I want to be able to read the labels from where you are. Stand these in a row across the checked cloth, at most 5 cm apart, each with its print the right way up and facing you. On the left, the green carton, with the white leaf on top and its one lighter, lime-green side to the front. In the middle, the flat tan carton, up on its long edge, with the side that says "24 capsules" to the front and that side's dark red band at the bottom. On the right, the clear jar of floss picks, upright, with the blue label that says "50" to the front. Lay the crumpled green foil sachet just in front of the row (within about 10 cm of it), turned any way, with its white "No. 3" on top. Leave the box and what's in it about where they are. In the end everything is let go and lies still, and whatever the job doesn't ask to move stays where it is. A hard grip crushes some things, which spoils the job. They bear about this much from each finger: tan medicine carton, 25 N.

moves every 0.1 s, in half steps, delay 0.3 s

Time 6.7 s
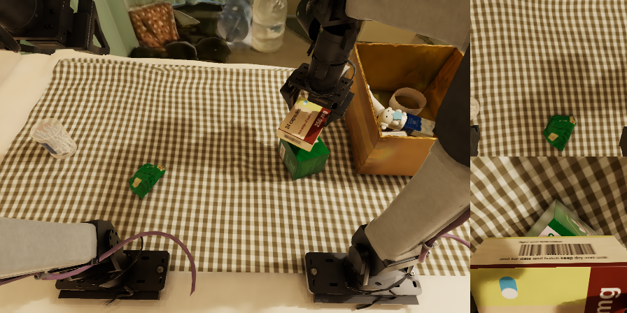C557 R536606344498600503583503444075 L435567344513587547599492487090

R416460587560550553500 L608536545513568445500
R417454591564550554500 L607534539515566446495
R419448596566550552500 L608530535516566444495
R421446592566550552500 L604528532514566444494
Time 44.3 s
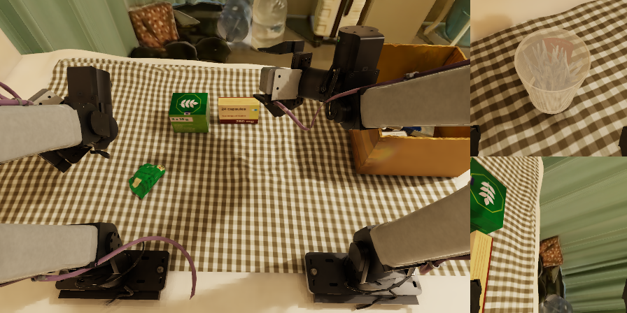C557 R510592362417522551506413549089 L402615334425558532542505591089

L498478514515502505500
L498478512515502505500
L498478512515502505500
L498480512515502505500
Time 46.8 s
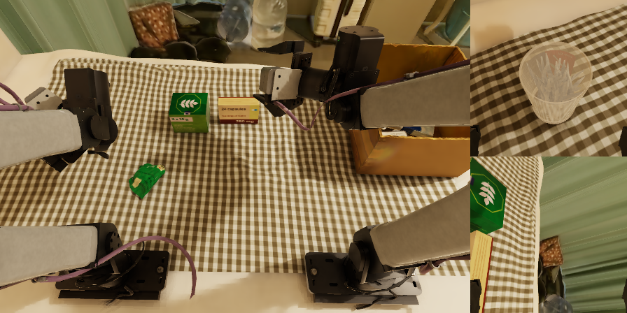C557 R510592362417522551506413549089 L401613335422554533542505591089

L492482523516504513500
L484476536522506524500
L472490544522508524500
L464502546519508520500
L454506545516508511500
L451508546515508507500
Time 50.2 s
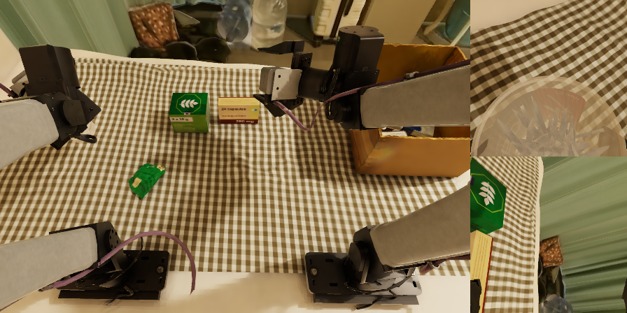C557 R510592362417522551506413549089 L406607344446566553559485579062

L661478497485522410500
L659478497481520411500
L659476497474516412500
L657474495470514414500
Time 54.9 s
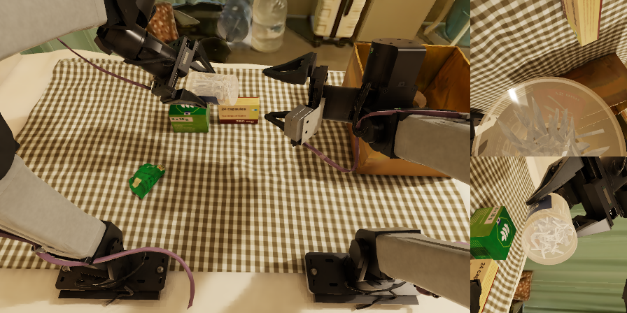C557 R512585339407517532489403520089 L485593347570571508526464589062

R421502557504512501500
R428492555506512503500
R445486547508510503500
R454488541506508503500
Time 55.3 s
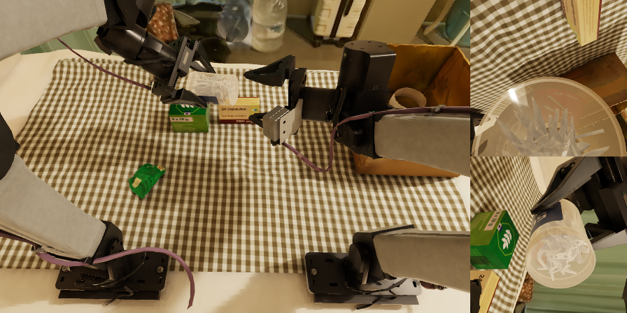C557 R503589341407520531487403521089 L485593348570571508526464589062

R466490533504508503495
R469490527504506503495
R480490523504506503490
R488488522504506503490
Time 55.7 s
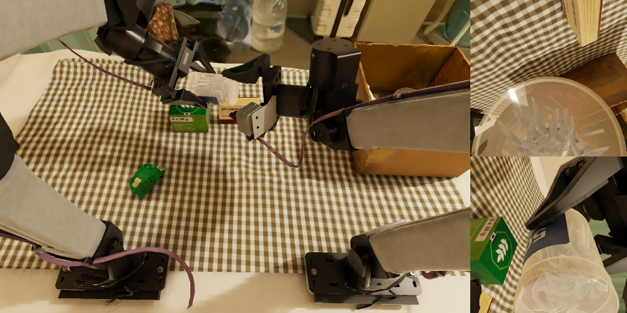C557 R494591345407520531486403521088 L485593347570571508526464589062

R492486521506506503490
R493484519506504503490
R493488519504504503490
R493490517502504502490
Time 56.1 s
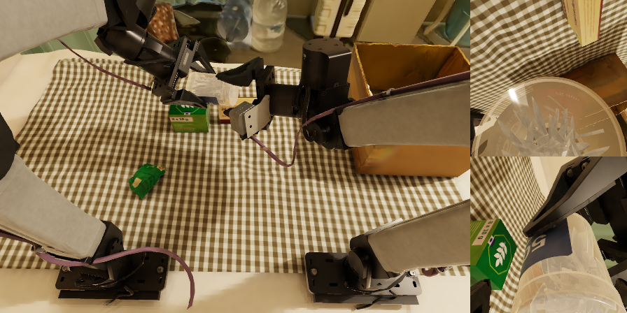C557 R492592346407520531486403522075 L485593347570571508526464589062

R493494515502504502490
R493496515500504502490
R493498515500504500490
R494498513500504500495
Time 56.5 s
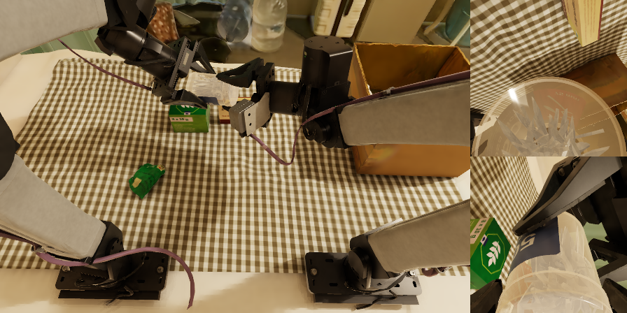C557 R491590346407519532487403519061 L485594347570571508527464589062

R493498515500506500495
R493498515500506500495 L500498500500500500528
R493498515500506500505 L500498500500500500528
R494498513 L500498500500500500517
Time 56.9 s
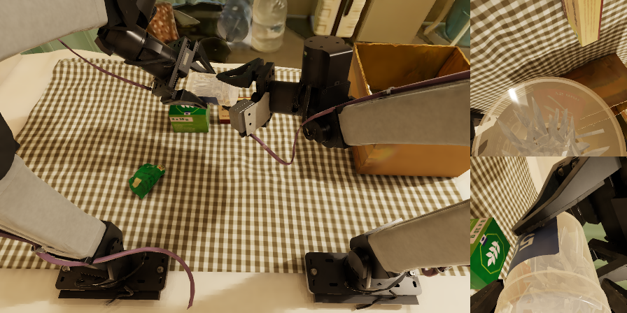C557 R491590346407519532487403519060 L485594347570571508526464589062

R494496513
R494494511
R496492511
R494492511 L486490489498502502500
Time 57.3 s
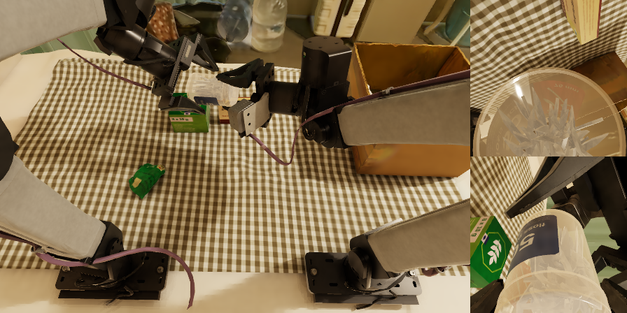C557 R491591347408520533486403520060 L485593347570571508526463589089

R494492509 L472478477495506503500
R494492509 L449458477499508504500
R494492509 L430440480505508505500
R512506510493506495500 L418444494525518519500
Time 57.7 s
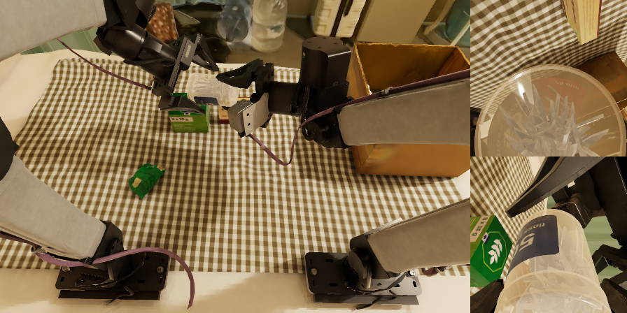C557 R491591347408520533486403520060 L485593347570571507527464589089

R531520511484510487500 L416454502543528532500
R555532513473516477500 L434476505548532537500
R575534515471522471500 L446494507545528536500
R589530515468526464500 L459502505532522528500
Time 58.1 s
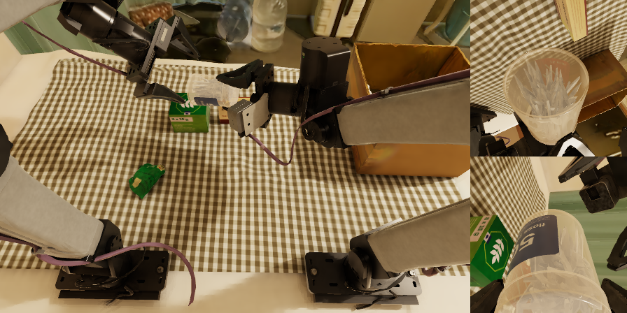C557 R492592347408522533485404523060 L475584347568573511531458586089

R595536512463528457500 L465502504523514522500
R600544511456528450500 L473504503514508515500
R602552509451528445500 L479504503508504512500
R602552507448526438500 L484506501505502509500
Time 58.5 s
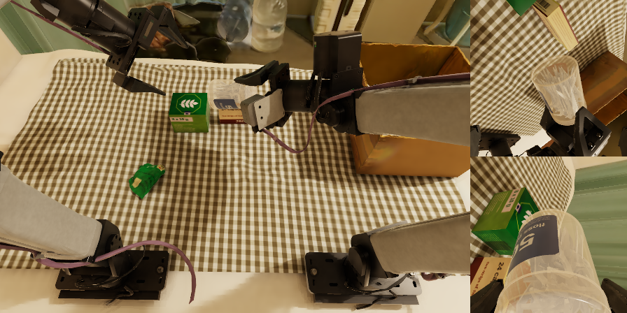C557 R502596350416539539477411539060 L469580348561577518546447571089

R605554506444526436500 L483506503503500509500
R601554503441522431500 L485506504503500507500
R598548499441518431500 L486506502503500507500
R588544497441514431500 L486506502503500507500
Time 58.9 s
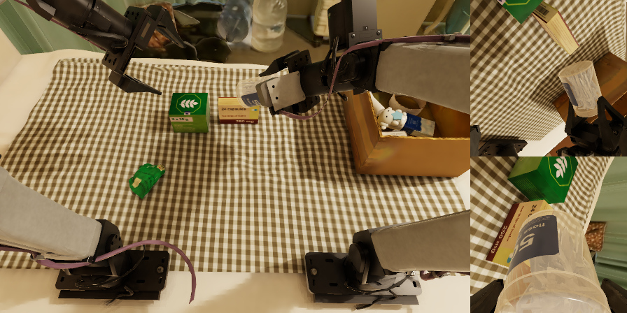C557 R516598356435565541464427559060 L468580348559578520549446568089

R583542492441510431500 L486506502503500507500
R568544495442506433500 L485506504501500506500
R555546501442504433500 L485508504501500506500
R515560507451500445500 L487508502
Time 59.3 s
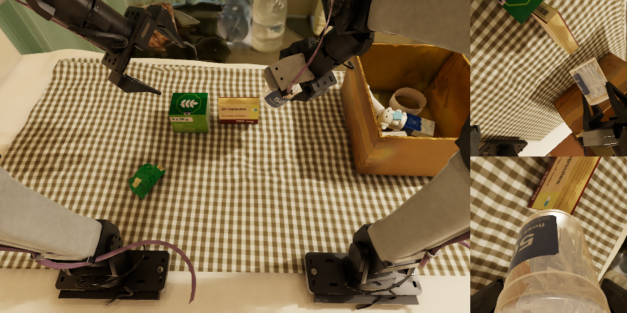C557 R528602362463589527454457577060 L468580348559578520549446568089

R486572510457498454500 L490506500
R477570494471498471500 L490506500
R476560486480498484500 L490506500
R496534477487500492500 L492506501
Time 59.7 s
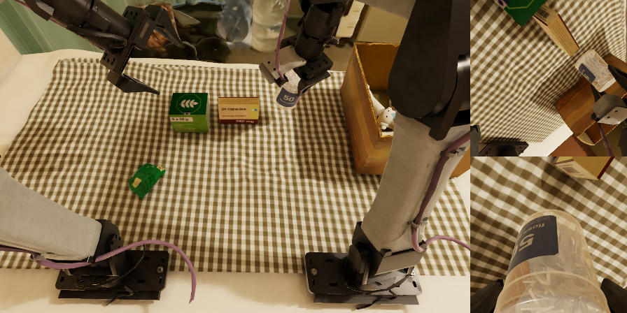C557 R531609370490599509447487584060 L467580348558579520550446568089

R503518482491500494500 L492506501
R509516483491502494500 L492506501
R509514485491500494500 L494506501
R509514485491500494500 L494506501
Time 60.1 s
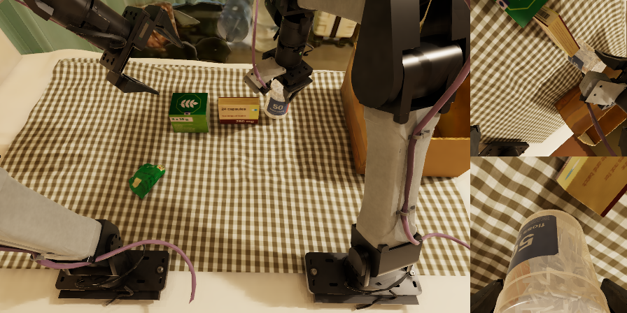C557 R526616371497600501445497583060 L467580348558579520550446568089

R509514485491500494500 L494506501
R509514485491500494500 L494506501
R509514485491500494500 L494506501
R509514483490500496500 L496506501
R507514483490500496500 L496506501
R507514485490500496500 L496504501
R507512485490500496500 L496504499
R507512485490500496500 L496504499
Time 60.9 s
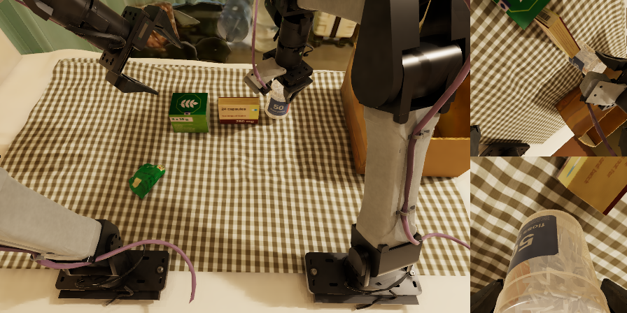C557 R527617371497600501445497583060 L467581348557579521550446567089

R507510485490500496500 L496504501
R507508485492500497500 L496504501
R507508485492500497500 L496504501
R507508485492500497500 L498504502
R507508485492500497500 L498504502
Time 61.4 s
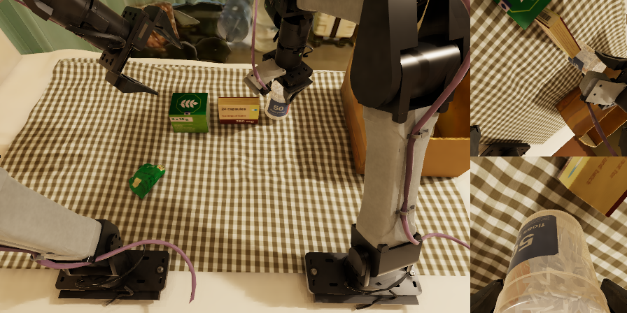C557 R527617371498600501445498583060 L466581348557579521551446567089

R507508485492500497500 L498504502
R507508485492500497500 L498504500
R506508487492500497500
R504506490494500497500
R503504494
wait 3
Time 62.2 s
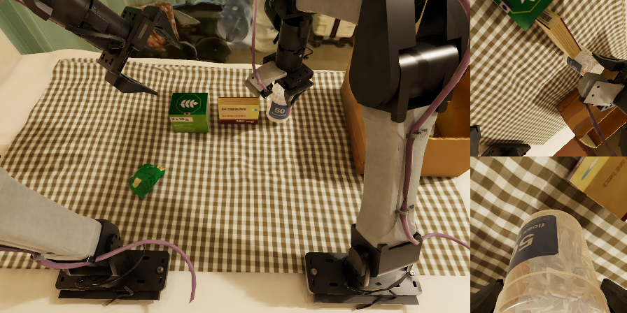C557 R528618370499600498445501584060 L466581348557580521551446567089

R498510502
R495520505502500502500
R495528503
R493530505
R492524509
R492520511
R492516509504500503500
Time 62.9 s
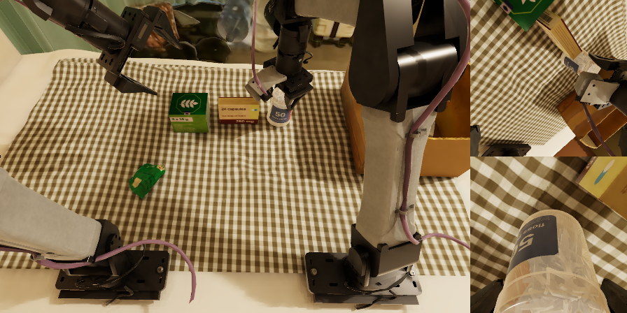C557 R528621368500600496445503583060 L466581348557580521551446567089

R492518509
R492518509
R492518509
R492516509504500503530
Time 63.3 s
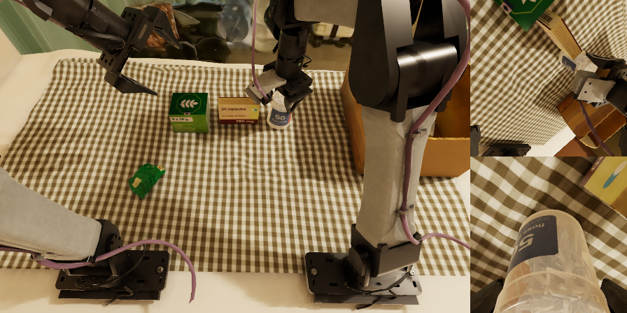C557 R528622368500600496445503584060 L466581348557580520551447567089

R492516509504500503530
R492514509504500503518
R492506511
R492504509
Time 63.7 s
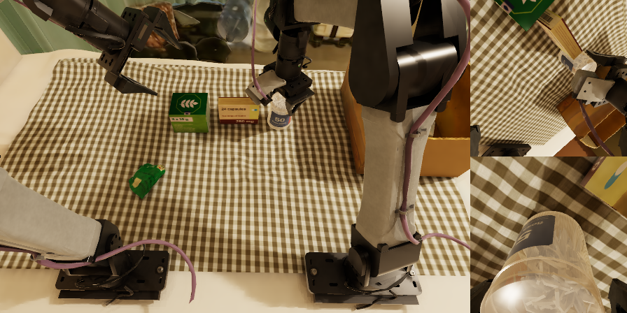C557 R528623368500600496445504584080 L466581348557580520551447568089

R492502509
R496476499502500502500 L493512495507512507500
R497448491500500500500 L484524487514524515500
R500410488498500500500 L472538477524538524500
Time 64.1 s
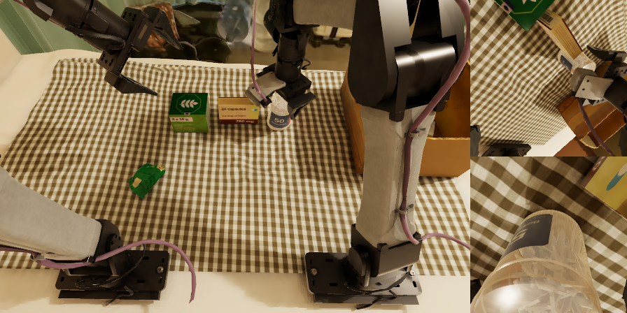C557 R528624368500600496445503584089 L466581348557580520551447568089

R500376488500502502500 L463540469533550530500
R507352493507518505500 L454540460543560536500
R519340493513534506500 L450538459550566537500
R534368494516554511500 L448540459552570539500
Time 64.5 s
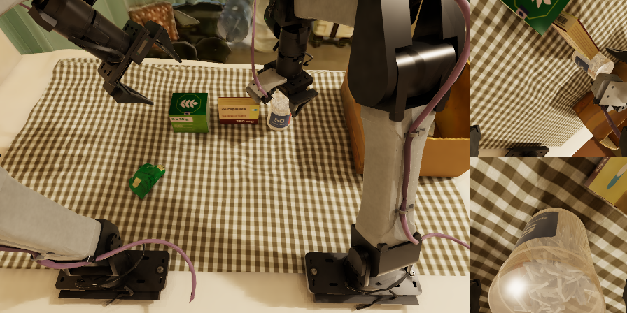C557 R528619368500600494446505584089 L463587345554583516561449560089

R545400498520570514500 L448544461552572541500
R553436489516572515500 L447544465552572541500
R545454487514566515500 L447544465552572541500
R530458493514548513500 L447542467552574541500
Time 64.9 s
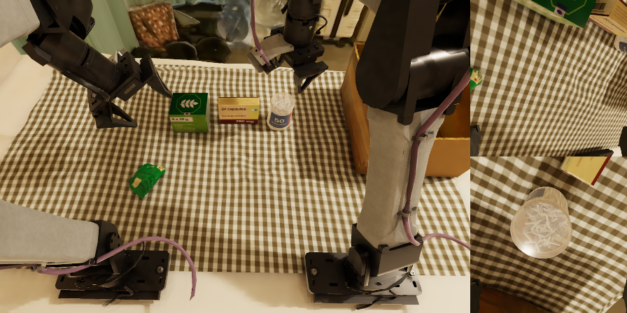C557 R531600369498600501459499591089 L456596336545588515583453531089

R518456501516534511500 L449542469552574541500
R507460507516520511500 L451542469552574541500
R499468508515512509500 L451542469550574541500
R496472510513506508500 L454538472546566538500
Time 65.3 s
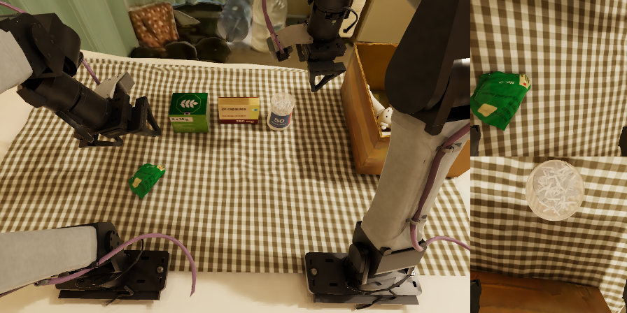C557 R539596365497600503489496599089 L448606327535592519594466493089

R494474509513504508500 L457532476541558535500
R494474509513502508500 L470522485532542526500
R494474509513502508500 L477514492523526518500
R494474509513502508500 L487504502516516511500
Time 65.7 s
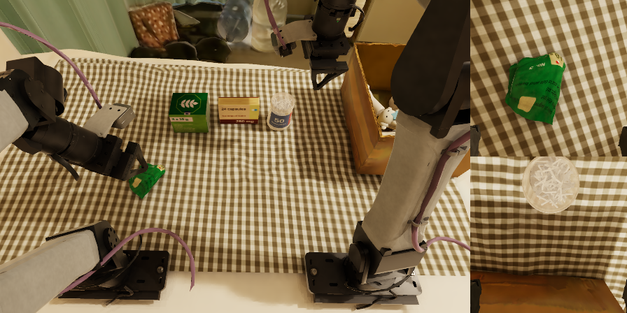C557 R540595365497600505495495600089 L440615319527593527591485461089

R494474509513502508500 L492496509513510506500
R494474509513502508500 L498492514511508504500
R494472509513500508500 L498490514511504504500
R494472509513500508500 L500490514510502502500
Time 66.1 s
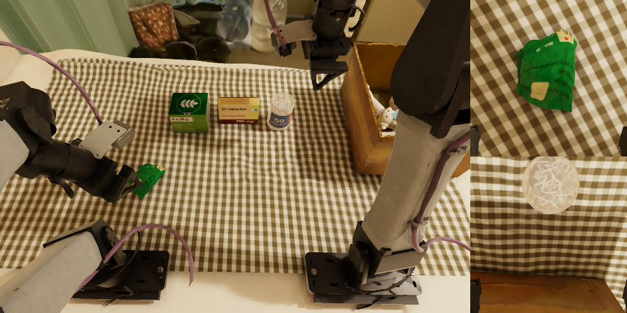C557 R540595365497600505495495600089 L437619315523592530586495449089

R495476507511500506500 L500490512510502502500
R495480507509500506500 L500490512508502501500
R495482507509500506500 L500490512508502501500
R497482508509500506500 L500490512508502501500
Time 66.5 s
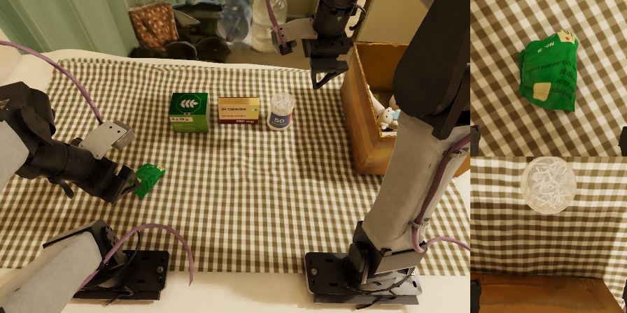C557 R540594365496600506496494600089 L437619316523592531585497447089

R497482508510500504500 L500490512508502501500
R497482508510500504500 L500490512508500501500
R497482508508500503500 L500490512508500501500
R497482506508500503500 L500490512508500501500
R497482506508500503500 L500492512508500501500
R497482506508500503500 L500492512508500501500
R497482506508500503500 L498492510508500501500
R497482506508500503500 L501492508506500499500
R497484506508500503500 L501492508
R497484506508500503500 L501494508
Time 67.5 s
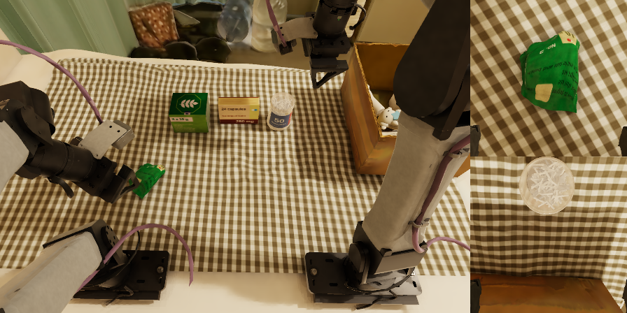C557 R540594365496600507496493600089 L437619316522592532585498447089

R497490506506500503500 L501494508
R497496506 L501494508
R499498506 L503494507
R499498506 L503494509
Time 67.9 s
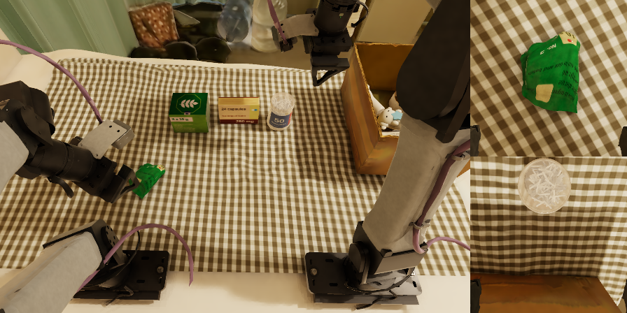C557 R540592365495599509496491599089 L437618316522592532585498447089

R499498504 L503494507
R499498504 L503494507
R499498504 L502504525510496502500
R499498506 L502516545516492503500
R499498504 L507542556516490503500
R499498504 L510558561514490502500
R499498504 L511560553508492501500
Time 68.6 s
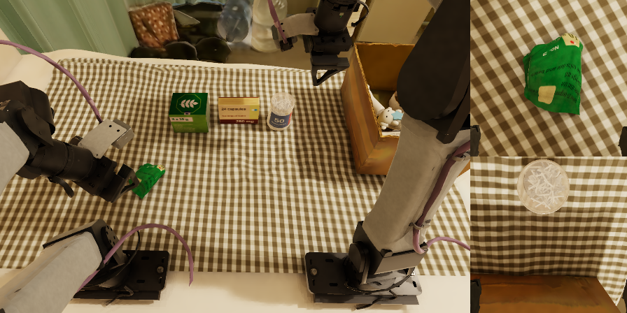C557 R540592365494599509496490599089 L437619317522592534585499447089

R499498504 L511554544506494501500
L507536540508494503500
L506524534508496503500
L503516527508496501500
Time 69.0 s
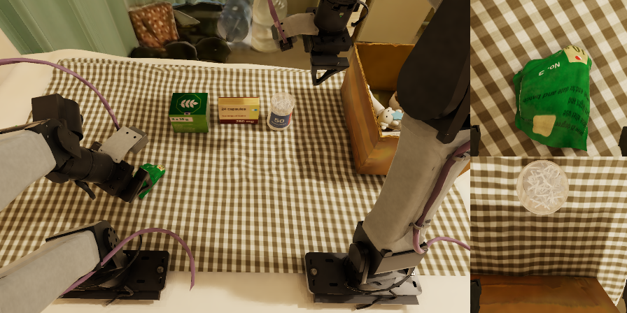C557 R539592366494599510496490599089 L440630321522592533585498447089

L503512521506496501500
L501512516506496501500
L502514514
L501516508502498500500
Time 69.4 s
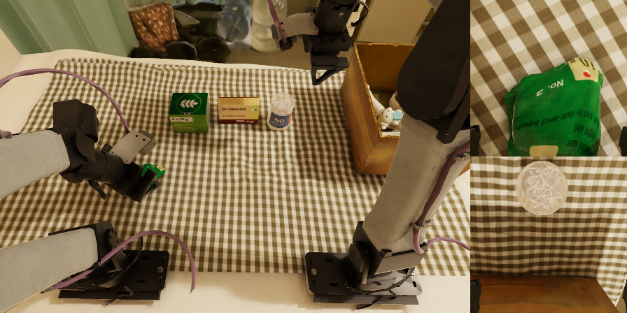C557 R539592366494599510496490599089 L441635324522592533585499448089

L502518502
L501512504502498500495
L502508502500498500495
L505508497498498500492
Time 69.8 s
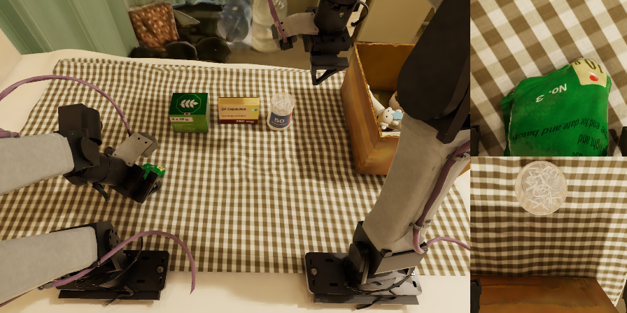C557 R539592366494599510496490599089 L441638324521592534585499448089

L505508495496498499492
L505508495496498499492
L503508494496498499492
L503508492496498499492
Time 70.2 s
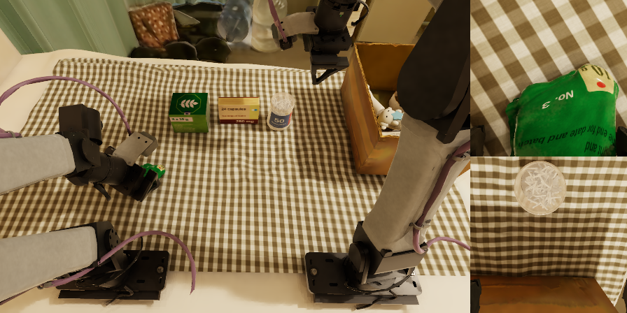C557 R539591366494599510496489599089 L441638325521591536585501448081

L503508492496498499492
L503508492494498499492
L504508490494498499492
L504508490494498499492
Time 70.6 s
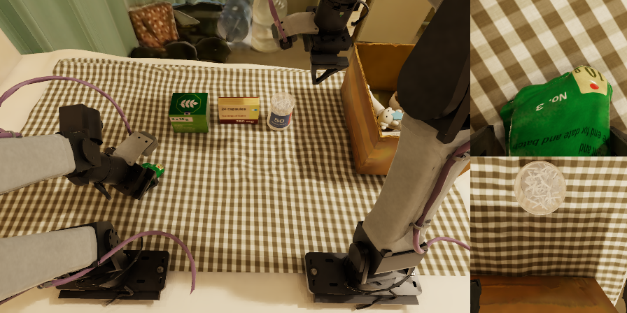C557 R539591366494599510496489599089 L441638326521591536585501448069

L504508490494498499492
L504508490494498499495
L504508490494498499495
L505492483490498498506
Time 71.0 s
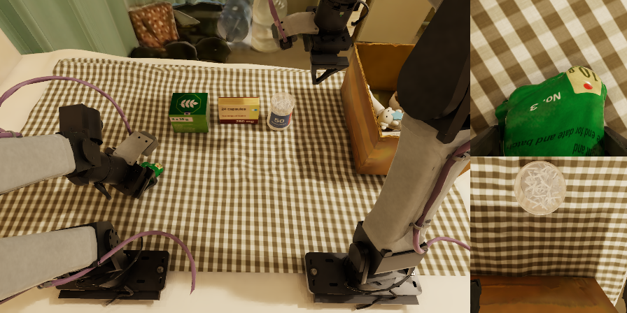C557 R539591366494599510496489599089 L441638326521591536585501448063

L507476473484496497500
L509444481486494498500
L509414497494490501500
L546402540504494501500
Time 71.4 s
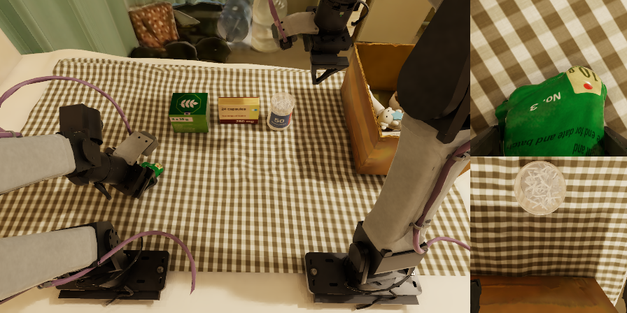C557 R539591366494599510496489599089 L441638325521591535586500448063

L584406565508498501500
L623432576506504499500
L634446584509504497500
L638464585511504496500
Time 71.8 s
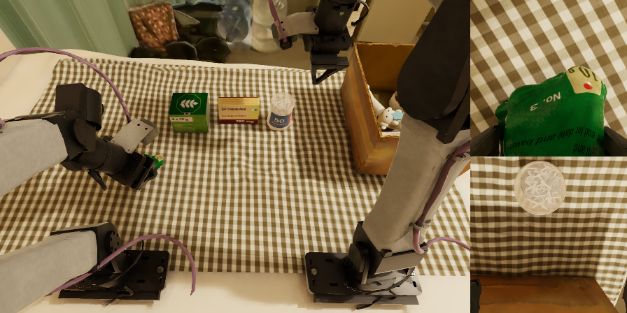C557 R539591366494599510496489599089 L446627326521592533585499447063

L641470589513506496500
L646480594515508494500
L650488597515510493500
L635508588516510491500
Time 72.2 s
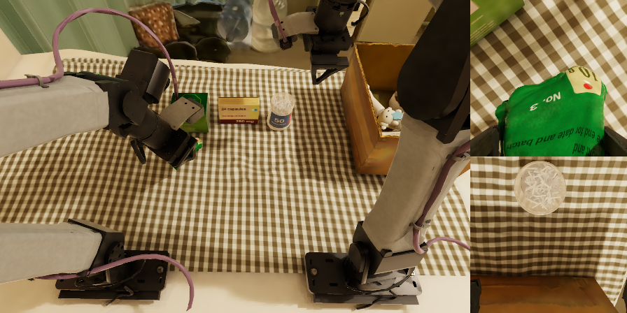C557 R539591366494599510496489599089 L469622335524593528578499437063

L622524580516510491500
L576534554511506494500
L543536534509502495500
L522514526509500493500
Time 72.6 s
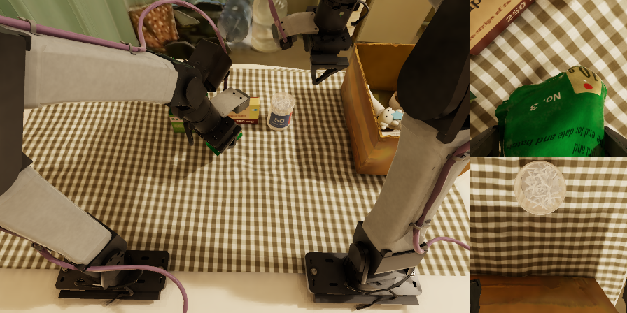C557 R539591366494599510496489599089 L491626345526593525571499430063

L516498523509498493500
L513492518509498495500
L511490516507498495500
L510492514507498495500
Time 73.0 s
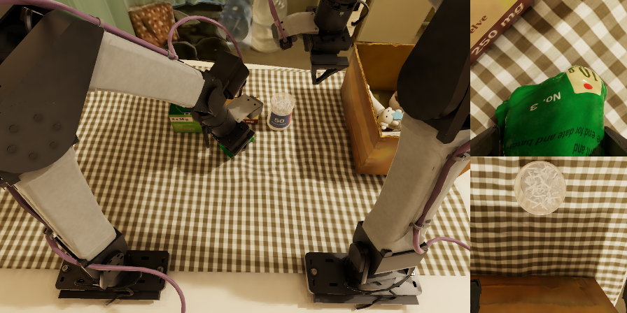C557 R539591366494599510496489599089 L497633348527593525569499428063

L510492514507500497500
L510492514507500497500
L510492512507500497500
L510492512507500497500
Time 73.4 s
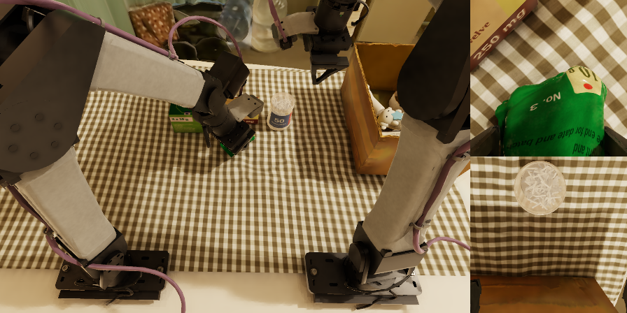C557 R539591366494599510496489599089 L497633349527593526570499428063

L510492514507500497500
L510492512507500497500
L510492512507500497500
L510492514507500497500
L510492512507500497500
L510492512507500497500
L510492514507500497500
L510492512507500497500
L510492512507500497500
L510492512507500497500
L510492512507500497500
L510492514507500497500
L508492512505498497500
L507494509
L505494507
L505494509
